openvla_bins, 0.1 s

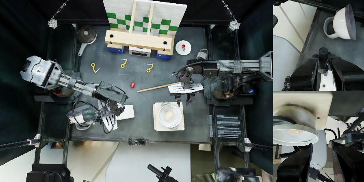R 226 65 825, 5 74 67, 100 -8 2, 32. L -170 135 778, -55 44 71, -36 -89 28, 14. Camera 1029, -1 -18 -98

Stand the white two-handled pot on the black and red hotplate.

128 130 128 127 128 128 128 128 128 128 128 128 128 0
